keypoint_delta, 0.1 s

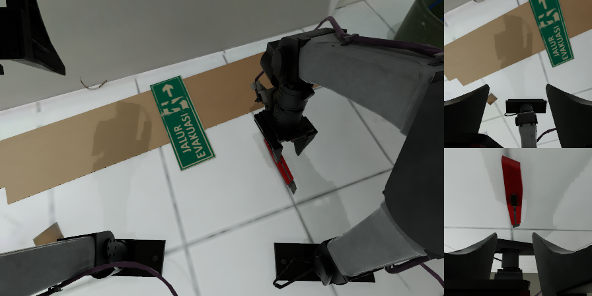R 152 481 174, 6 98 -19, 94 2 35, 54. L -274 226 215, 2 88 48, 100 -1 -2, 87. Camera 553, -1 93 36, 100 1 0

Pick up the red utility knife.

R497505501497501502506499504
